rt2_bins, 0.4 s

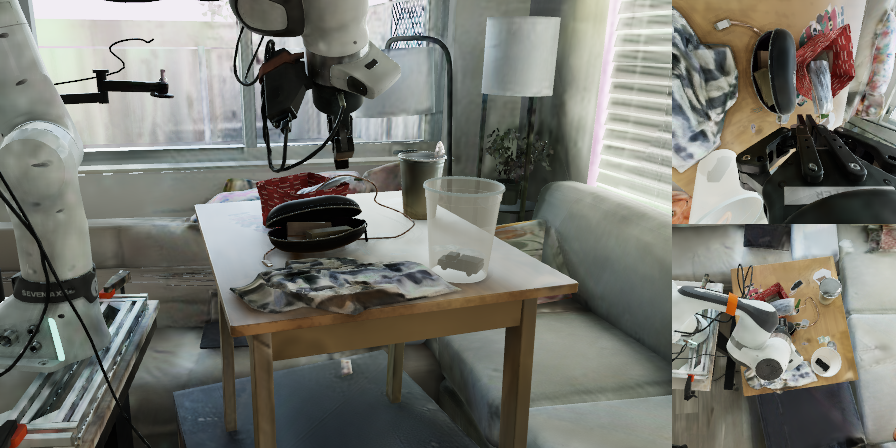R 473 -38 154, 9 53 -84, -6 85 53, 8. Camera 389 -972 327, 8 95 -29, 100 -8 0

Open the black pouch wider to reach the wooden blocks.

0 104 110 103 156 127 135 232
